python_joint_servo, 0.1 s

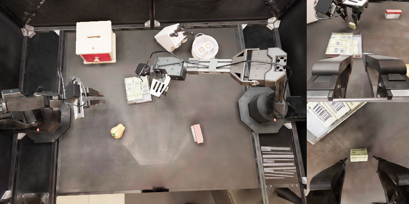R joints -15 30 -4 1 72 11, 112 -49 31, -8 -15 -99, 89 -45 0, 44. L joints 22 -43 81 53 -16 -42, 55 205 123, 10 -90 -43, -99 -11 1, 13. Camera -146 15 917, 22 -1 -98, -4 -100 0
right.servo_j([-0.265, 0.524, -0.065, 0.016, 1.265, 0.185])
right.gripper.move(0.044)
left.servo_j([0.393, -0.757, 1.408, 0.918, -0.286, -0.733])
left.gripper.move(0.013)

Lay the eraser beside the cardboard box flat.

right.servo_j([-0.262, 0.546, -0.080, 0.017, 1.264, 0.180])
left.gripper.move(0.014)
